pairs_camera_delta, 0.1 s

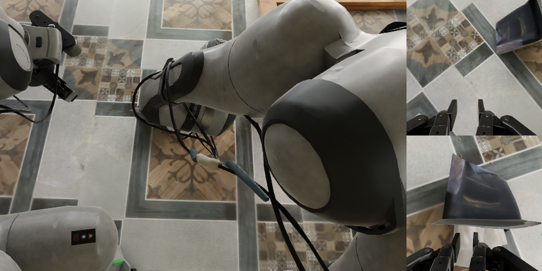R -73 -49 905, -32 30 90, 34 -85 40, 22. L -325 -102 761, 10 26 96, 76 60 -24, 33. Camera 862, 3 -41 -91

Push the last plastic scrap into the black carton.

R: position x=-11 y=-3 z=+5 rotation rx=-0.2 ry=+0.0 rz=+0.1 grip=-22 | L: position x=+0 y=+0 z=+0 grip=-1
